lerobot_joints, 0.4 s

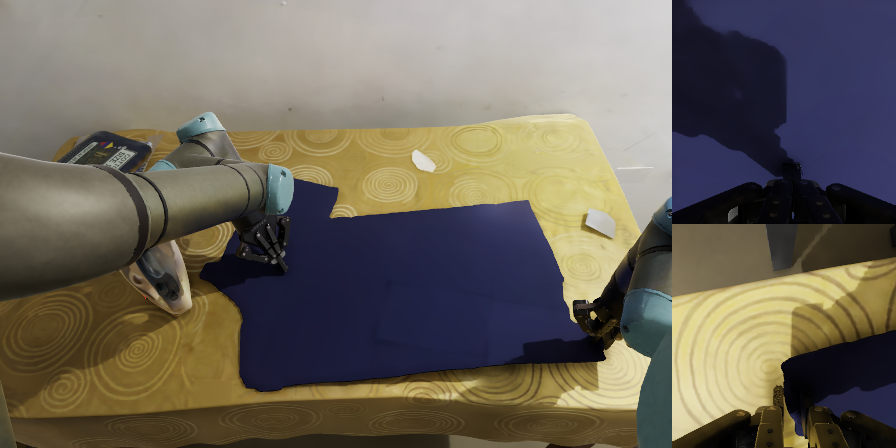R joints 61 -91 139 -139 -90 -17, 373 -365 27, 0 0 -100, 21 98 0, 16. L joints 77 -60 100 -115 -116 123, 532 196 19, -33 -37 -87, 74 -67 1, 0. Camera 15 10 775, 63 8 -77, 4 -100 -7
{"right_j1.pos": 60.5, "right_j2.pos": -90.7, "right_j3.pos": 139.0, "right_j4.pos": -139.0, "right_j5.pos": -90.4, "right_j6.pos": -16.8, "right_grip.pos": 18, "left_j1.pos": 76.6, "left_j2.pos": -59.6, "left_j3.pos": 99.8, "left_j4.pos": -114.8, "left_j5.pos": -116.1, "left_j6.pos": 123.3, "left_grip.pos": 0}

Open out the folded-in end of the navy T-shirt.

{"right_j1.pos": 60.4, "right_j2.pos": -90.0, "right_j3.pos": 139.2, "right_j4.pos": -139.5, "right_j5.pos": -90.6, "right_j6.pos": -16.4, "right_grip.pos": 40, "left_j1.pos": 76.6, "left_j2.pos": -59.6, "left_j3.pos": 99.8, "left_j4.pos": -114.8, "left_j5.pos": -116.1, "left_j6.pos": 123.3, "left_grip.pos": 0}
